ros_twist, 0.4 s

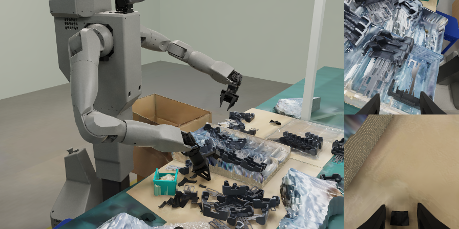R 572 -153 13, 47 18 -86, 25 -97 -6, 32. L 537 310 203, -14 -81 -56, -96 -4 29, 41. Camera 957 -1721 909, -32 88 -34, 94 34 0

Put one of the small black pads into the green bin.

right_twist: {linear: {x: 0.001, y: -0.001, z: 0.000}, angular: {x: -0.01, y: 0.01, z: -0.01}}
right_gripper: {position: 0.021}
left_twist: {linear: {x: 0.000, y: 0.000, z: 0.000}, angular: {x: 0.00, y: 0.00, z: 0.00}}
left_gripper: {position: 0.042}
